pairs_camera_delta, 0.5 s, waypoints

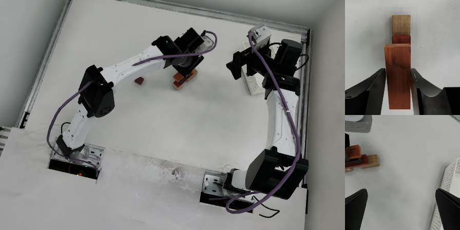R 233 -195 847, -47 -58 66, 85 -51 16, 86. L 53 -182 975, 35 -8 93, 68 71 -19, 29. Camera 998, 0 -27 -96

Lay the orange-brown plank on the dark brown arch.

R: position x=+0 y=+0 z=+0 rotation rx=-0.2 ry=+0.1 rz=+0.0 grip=+1 | L: position x=+2 y=+4 z=+12 rotation rx=+0.4 ry=+0.2 rz=-0.4 grip=-16
